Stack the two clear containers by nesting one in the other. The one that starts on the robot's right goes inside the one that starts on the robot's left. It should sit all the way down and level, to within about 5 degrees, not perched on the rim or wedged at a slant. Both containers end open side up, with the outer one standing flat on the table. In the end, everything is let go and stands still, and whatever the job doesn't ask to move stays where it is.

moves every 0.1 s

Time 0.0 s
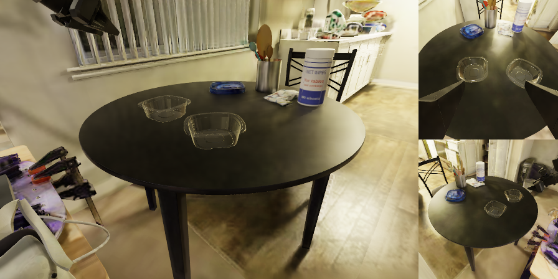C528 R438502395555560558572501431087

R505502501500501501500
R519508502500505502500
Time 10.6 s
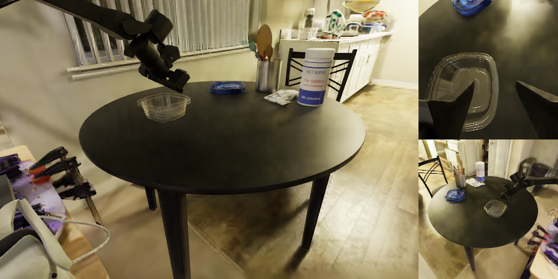C528 R469544431532574559575518437060

R491472483
R494486489
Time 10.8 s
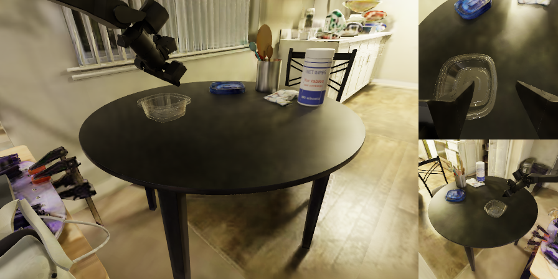C528 R467539428532574559575518436060

R498496496
hold
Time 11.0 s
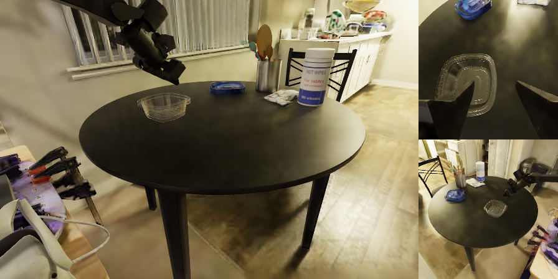C528 R467538427532574559575518436060

hold
hold
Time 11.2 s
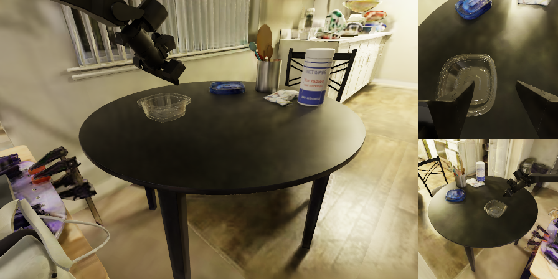C528 R467538427532574559575518436060

hold
hold
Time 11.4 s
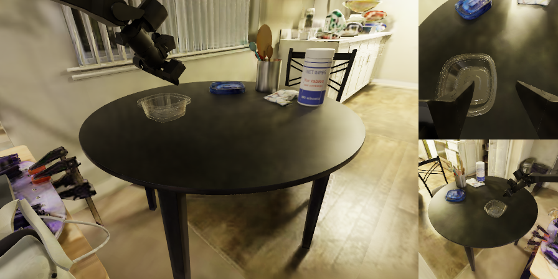C528 R467538427532574559575518436060

hold
hold
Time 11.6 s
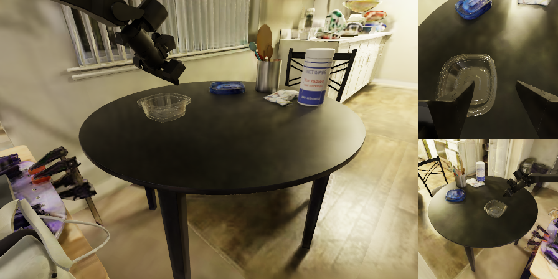C528 R467538427532574559575518436060

hold
hold
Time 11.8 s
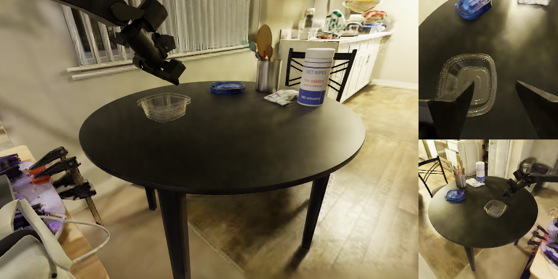C528 R467538427532574559575518436060

hold
hold
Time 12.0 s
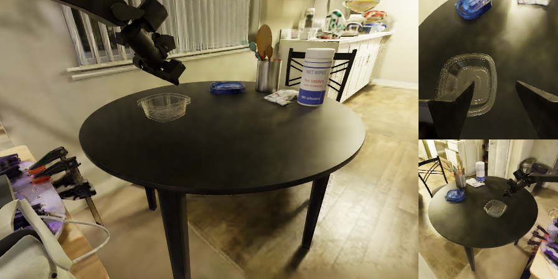C528 R467538427532574559575518436060

hold
hold
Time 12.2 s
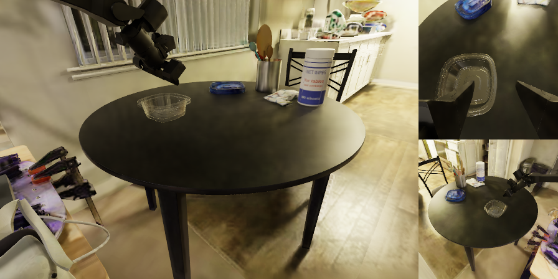C528 R467538427532574559575518436060

done
